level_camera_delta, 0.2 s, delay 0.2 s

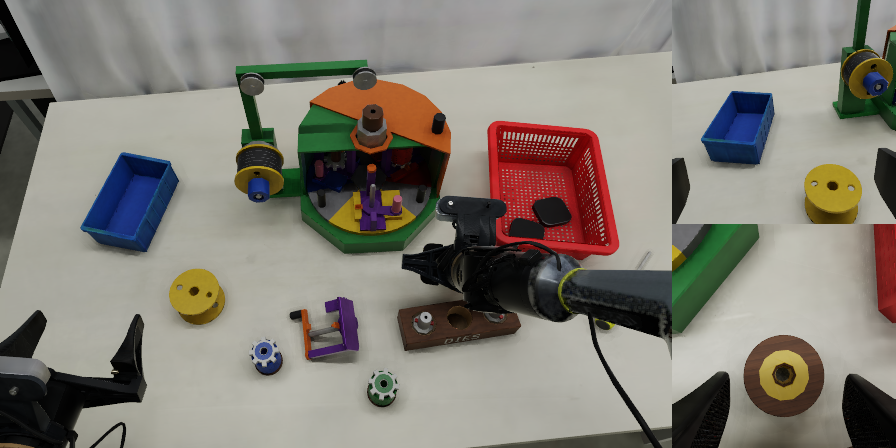R 162 661 321, 6 87 48, 99 1 -14, 58. L -280 517 180, 3 27 96, 100 3 -4, 99. Camera 716, -2 86 51, 100 2 0

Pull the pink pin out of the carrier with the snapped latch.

R452477475511446525501 L500500500500500500500
